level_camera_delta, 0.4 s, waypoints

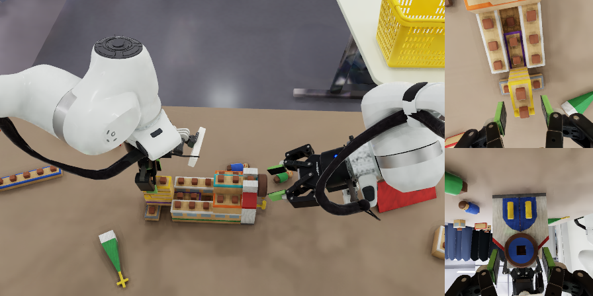R 111 673 438, -87 49 5, -5 0 -100, 63. L -150 668 450, 1 100 1, -4 1 -100, 52. Camera 778, 0 78 62, 100 0 0

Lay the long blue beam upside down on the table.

R514483498514490484501 L462489512498494505499
